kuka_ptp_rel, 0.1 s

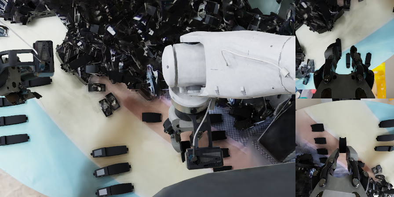R joints 21 -85 -52 -82 -98 -38 -48, 306 -56 41, -43 5 -90, 5 100 4, 22. L joints -10 -50 41 -65 42 -50 5, 478 255 53, 0 -42 -91, -100 1 0, 31. Camera 173 47 990, 25 -4 -97, -15 -99 0

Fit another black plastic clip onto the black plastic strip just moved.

R: PTP_REL {A1 -0.12, A2 1.90, A3 1.20, A4 -1.25, A5 3.85, A6 -1.91, A7 3.71}
R: GRIP(0.0)
L: PTP_REL {A1 1.44, A2 -1.54, A3 -0.21, A4 4.51, A5 2.64, A6 -1.54, A7 3.88}
L: GRIP(32.3)
